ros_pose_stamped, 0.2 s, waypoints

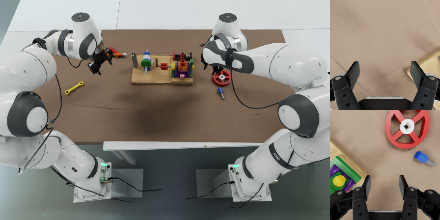R 481 -220 130, 0 4 -100, -68 -73 -3, 52. L 486 346 143, 1 0 -100, 77 -64 1, 80. Camera -179 1 1049, 42 2 -91, 0 -100 -2
right_pose: {position: {x: 0.4808, y: -0.2202, z: 0.1301}, orientation: {x: -0.930, y: 0.368, z: 0.005, w: 0.018}}
right_gripper: {position: 0.0517}
left_pose: {position: {x: 0.4865, y: 0.3457, z: 0.1433}, orientation: {x: 0.904, y: 0.426, z: 0.005, w: 0.002}}
left_gripper: {position: 0.0805}

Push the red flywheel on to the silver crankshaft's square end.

right_pose: {position: {x: 0.4783, y: -0.2630, z: 0.1161}, orientation: {x: -0.918, y: 0.395, z: 0.002, w: 0.005}}
left_pose: {position: {x: 0.4839, y: 0.3458, z: 0.1446}, orientation: {x: 0.905, y: 0.426, z: 0.003, w: 0.002}}
left_gripper: {position: 0.0802}
